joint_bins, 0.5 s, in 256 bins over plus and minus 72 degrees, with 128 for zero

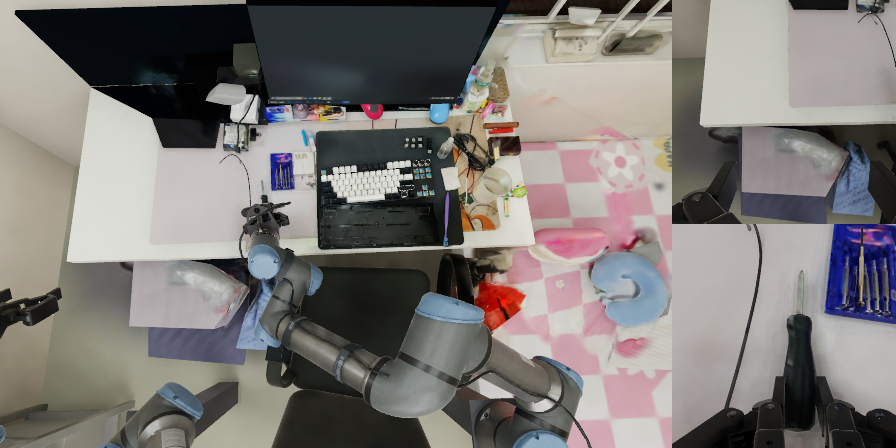R joints -27 -145 -70 -28 61 43, 629 173 34, 62 12 -78, 20 -98 1, 23. L joints -45 -54 -111 -84 71 41, 375 538 429, 48 1 -88, -1 -100 -2, 87. Camera 310 -30 1156, 24 -1 -97, -3 -100 0

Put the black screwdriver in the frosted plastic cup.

111 153 110 113 153 107 2 128 128 128 128 128 128 254
